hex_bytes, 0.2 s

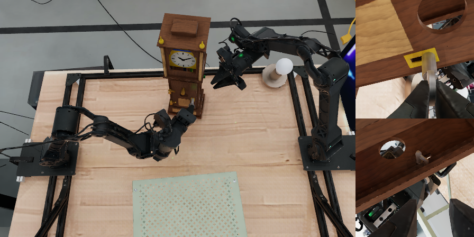R 99 842 508, -79 29 -54, 45 87 -19, 20. L 13 867 427, 51 12 85, 32 -95 -6, 4. Camera 1009, -3 91 41, 100 4 0

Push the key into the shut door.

800800800800800800BEA8007FC7FF7CF80176EFFF
